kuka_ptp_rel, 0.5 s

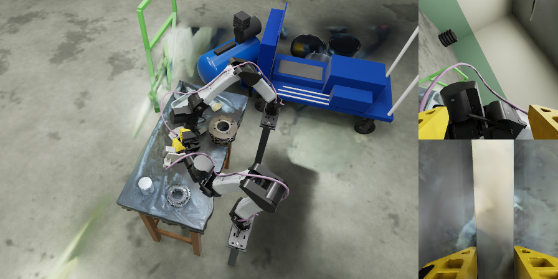R joints 40 126 91 -40 -5 -16, 353 4 16, 15 24 -96, 84 -55 -1, 28. L joints -15 72 20 64 30 -72, 318 143 260, 70 -69 18, -40 -17 90, 65. Camera 9 727 1187, 17 -54 -82, -95 -30 0

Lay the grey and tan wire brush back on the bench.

R: PTP_REL {A1 -0.12, A2 -1.82, A3 2.27, A4 -4.11, A5 -0.04, A6 -0.05}
R: GRIP(47.4)
L: GRIP(66.4)
